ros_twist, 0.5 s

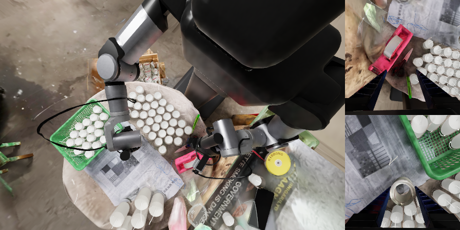R 479 -138 66, 22 -14 -96, -52 -86 0, 68. L 289 167 147, 41 2 -91, 18 -98 6, 83. Camera 277 -3 869, -7 -6 -100, -65 76 0

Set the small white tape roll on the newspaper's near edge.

right_twist: {linear: {x: 0.004, y: 0.001, z: -0.079}, angular: {x: 0.00, y: 0.00, z: 0.00}}
right_gripper: {position: 0.033}
left_twist: {linear: {x: -0.083, y: 0.013, z: -0.072}, angular: {x: -0.04, y: 0.30, z: 0.46}}
left_gripper: {position: 0.094}
